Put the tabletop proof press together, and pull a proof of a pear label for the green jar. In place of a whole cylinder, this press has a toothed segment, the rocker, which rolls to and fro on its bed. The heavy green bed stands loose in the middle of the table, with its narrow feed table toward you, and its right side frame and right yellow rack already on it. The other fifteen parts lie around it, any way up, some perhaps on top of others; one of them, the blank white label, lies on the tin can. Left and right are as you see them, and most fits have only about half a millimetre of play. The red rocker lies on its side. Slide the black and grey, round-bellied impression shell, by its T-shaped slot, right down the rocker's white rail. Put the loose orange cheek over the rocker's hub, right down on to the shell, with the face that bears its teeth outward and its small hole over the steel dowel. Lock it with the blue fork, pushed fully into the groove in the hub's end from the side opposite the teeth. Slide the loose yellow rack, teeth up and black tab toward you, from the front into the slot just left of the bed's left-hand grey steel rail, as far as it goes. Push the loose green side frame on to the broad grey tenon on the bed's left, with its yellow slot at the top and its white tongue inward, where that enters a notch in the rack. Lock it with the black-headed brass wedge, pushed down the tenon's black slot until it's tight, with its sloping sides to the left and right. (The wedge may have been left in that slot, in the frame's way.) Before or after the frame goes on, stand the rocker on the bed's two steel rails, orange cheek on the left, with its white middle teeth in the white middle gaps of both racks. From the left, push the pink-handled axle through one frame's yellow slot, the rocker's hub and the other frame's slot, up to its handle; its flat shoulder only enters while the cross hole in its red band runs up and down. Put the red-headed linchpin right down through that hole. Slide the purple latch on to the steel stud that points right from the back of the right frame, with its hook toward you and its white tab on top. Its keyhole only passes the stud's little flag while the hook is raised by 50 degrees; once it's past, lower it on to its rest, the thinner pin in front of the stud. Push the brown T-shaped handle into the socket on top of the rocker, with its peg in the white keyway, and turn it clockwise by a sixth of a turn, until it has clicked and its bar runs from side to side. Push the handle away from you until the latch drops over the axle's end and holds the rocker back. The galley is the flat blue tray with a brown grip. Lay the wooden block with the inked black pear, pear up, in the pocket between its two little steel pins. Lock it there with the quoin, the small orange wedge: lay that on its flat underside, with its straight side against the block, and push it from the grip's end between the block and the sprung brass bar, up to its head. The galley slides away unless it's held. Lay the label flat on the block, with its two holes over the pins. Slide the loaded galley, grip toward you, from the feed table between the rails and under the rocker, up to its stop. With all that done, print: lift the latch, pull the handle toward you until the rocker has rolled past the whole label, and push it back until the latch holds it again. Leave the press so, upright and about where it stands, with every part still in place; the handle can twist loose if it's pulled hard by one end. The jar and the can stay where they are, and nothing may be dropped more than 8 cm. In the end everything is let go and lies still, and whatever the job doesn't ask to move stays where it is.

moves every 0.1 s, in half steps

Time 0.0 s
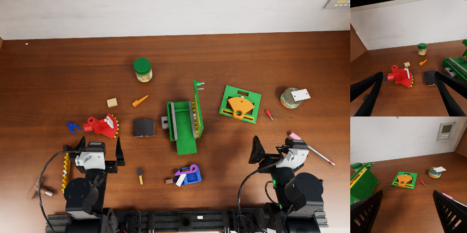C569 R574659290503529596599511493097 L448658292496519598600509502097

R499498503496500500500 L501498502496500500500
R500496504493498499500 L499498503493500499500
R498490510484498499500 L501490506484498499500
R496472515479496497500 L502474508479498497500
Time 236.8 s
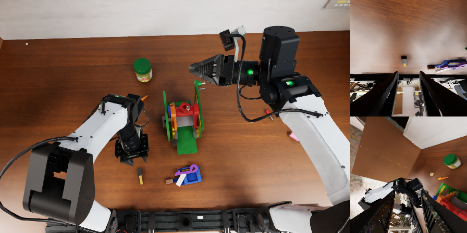C569 R511617322405521521528586542050 L473684275513589457598496522040

L478520500506500513500
L477514502505500511500
L478510506505500511500
L478510506505502511500
L478510506505502511500
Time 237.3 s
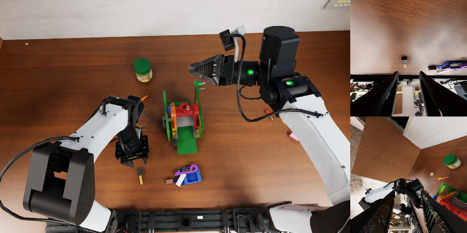C569 R511617322405521521528586542050 L473685274513589457598496522040

L478510506505502511500
L480508505505500511500
L486506502503500507500
L492502502
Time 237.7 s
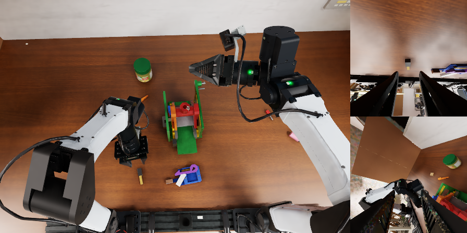C569 R511617322405521521528586542050 L471686274509590458598500521040

L496500502
hold
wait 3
L500510496
L502522490
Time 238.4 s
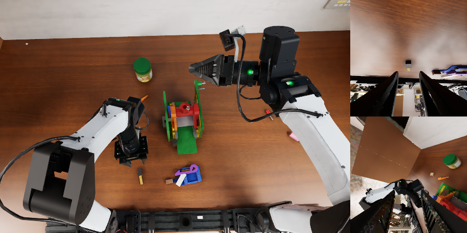C569 R511617322405521521528586542050 L471688274509591459598500521040

L501528484500498500500
L501526484
L502522486
L503518488
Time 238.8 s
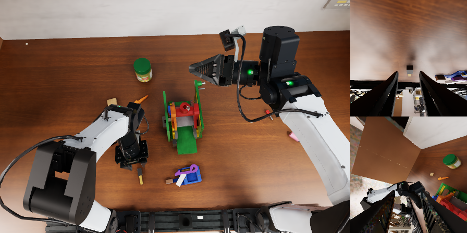C569 R511617322405521521528586542050 L470692272509591460598500522040

L502510490
L504510489
L505512491
L505514491
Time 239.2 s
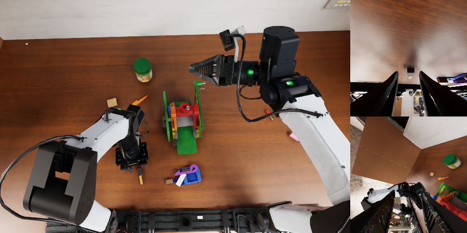C569 R511617322405521521528586542050 L470694271509591460597500523040

L505512491
L506512490
L505508491
L506506493
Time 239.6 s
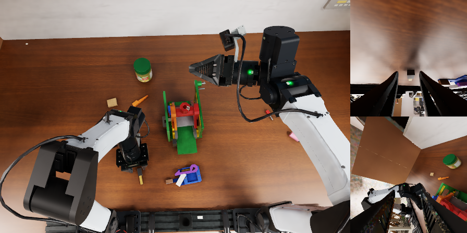C569 R511617322405521521528586542050 L470695271509591460597500523040

L505504496
L505504496
L505504496
L505504496
L505504496
L503502496
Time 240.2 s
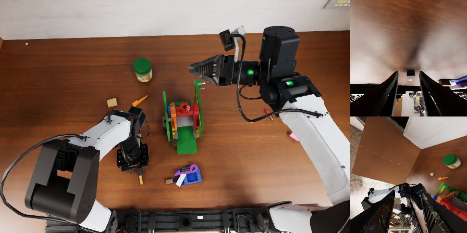C569 R511617322405521521528586542050 L471696270509591459598501522040

hold
hold
hold
L502500499500498500460
L502500499500498500460
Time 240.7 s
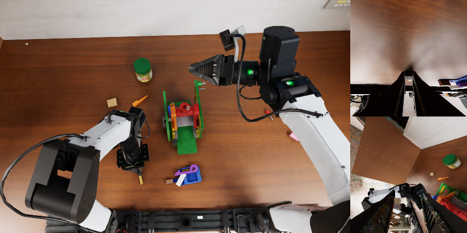C569 R511617322405521521528586542050 L471696270509591459597500522014

L502500499498500501486
L500500500498500501487
L500500500500500500487
L500500500500500500487
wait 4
L500494500
L501488502502500499490
L502474504507500497490
L502460508514502496490
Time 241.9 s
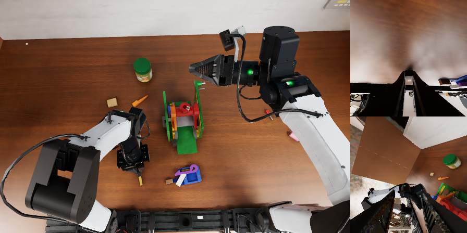C569 R511617322405521521528586542050 L471695270509591459597501522014

L504448518523508492490
L507440525531512485490
L511448532533520482490
L513454538536528478490
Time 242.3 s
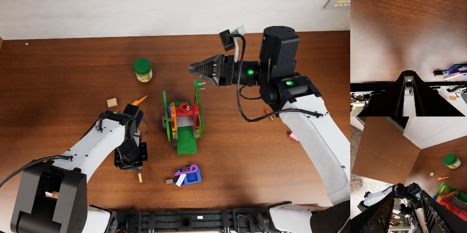C569 R511617322405521521528586542050 L472688272512594469598493517014

L513460542535532477490
L515462546539536475490
L516462548541538474490
L514460549541538474490
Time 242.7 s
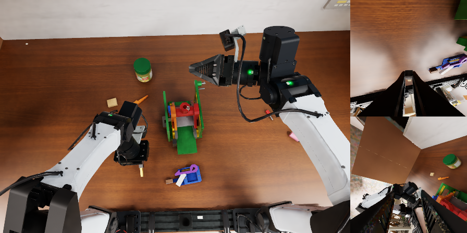C569 R511617322405521521528586542050 L474685276519596482598481499014

L513464547539538475490
L512466545541538474490
L512468545540538472490
L513472541538538473490
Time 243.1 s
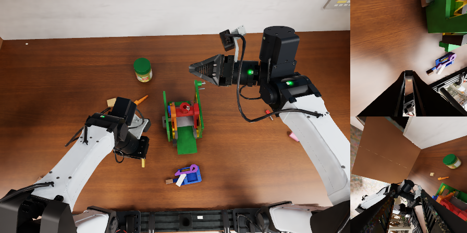C569 R511617322405521521528586542050 L476682283529596495593470479014

L512478534536538474490
L513478532539538475490
L514476533539538475490
L514474535541538474490
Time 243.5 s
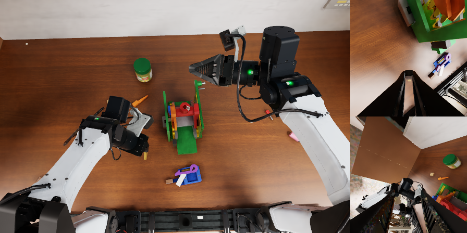C569 R511617322405521521528586542050 L478681288540591504584465459013

L514474535541538474490
L513476532539538475490
L515476531539540475490
L515478533538540473490
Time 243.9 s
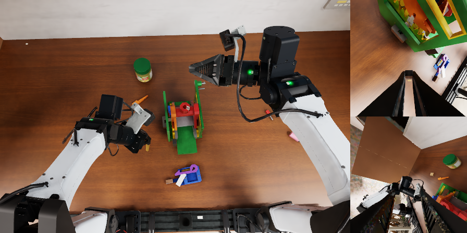C569 R511617322405521521528586542050 L480679294552584513571465439013

L516482530538540473490
L516484530536540474490
L518480529538540473490
L517478532538538473490
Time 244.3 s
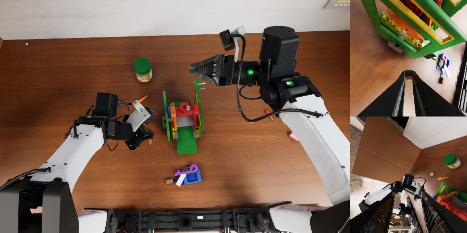C569 R511617322405521521528586542050 L482680298564575514555467423013

L517474536543538473490
L517470541544538472490
L515464546546538471490
L514458553550538470490
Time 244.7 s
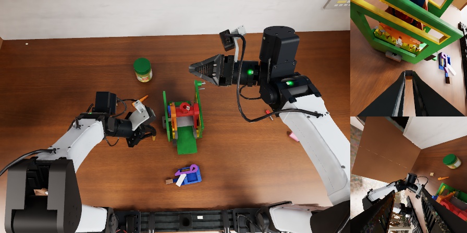C569 R511617322405521521528586542050 L484681301575565511537472411013

L514454558553536471490
L515454555553536471490
L518456551551534472490
L517460545545528474490
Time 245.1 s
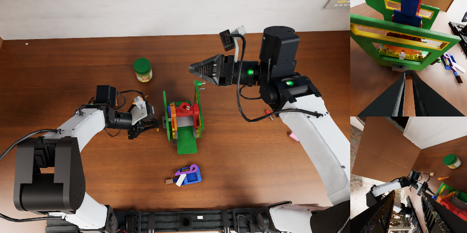C569 R511617322405521521528586542050 L486680307584553508519485403013

L513464536536522478490
L512466530530516484490
L512468530526512485490
L515470526523510487490
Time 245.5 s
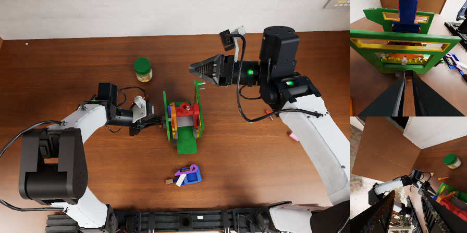C569 R511617322405521521528586542050 L488679309588547506511492401013

L512472525520508491490
L513474523518506491490
L517474523518504491490
L514476520514504493490
